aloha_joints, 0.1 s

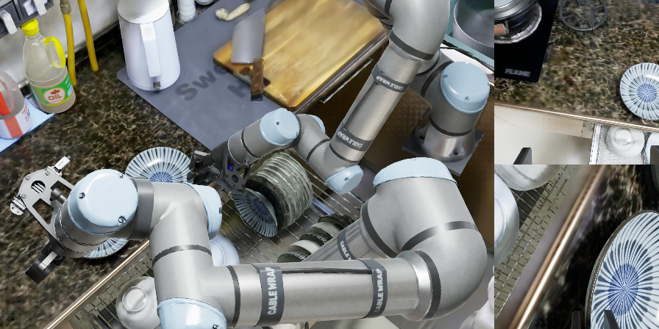R joints -20 -119 -122 4 63 -55, 452 58 45, 60 30 -74, 67 33 67, 21. L joints -45 -52 -110 -85 70 41, 375 483 420, 49 1 -87, 1 -100 -1, 88. Camera -149 730 1337, 32 -49 -81, -83 -55 0
[-0.777, -0.916, -1.926, -1.481, 1.220, 0.709, 1.00, -0.357, -2.082, -2.129, 0.078, 1.095, -0.964, 0.24]

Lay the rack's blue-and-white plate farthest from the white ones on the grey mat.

[-0.777, -0.916, -1.926, -1.481, 1.220, 0.709, 1.00, -0.341, -2.004, -2.123, -0.087, 1.103, -0.964, 0.24]
